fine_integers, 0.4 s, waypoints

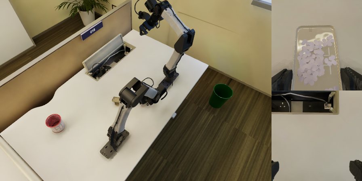R 273 -355 316, 48 1 -88, 0 -100 -1, 81. L 83 -66 14, 71 -21 -67, -32 -95 -4, 54. Camera -343 553 1095, 36 -47 -81, -79 -61 0
27257,-35490,31572,-30311,35,-7677,8120,8260,-6575,1418,27464,-4684,12281,5409

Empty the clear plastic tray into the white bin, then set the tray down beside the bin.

27248,-35491,31573,-30312,35,-7676,8120,8832,-5446,4489,27800,-4211,12222,3534
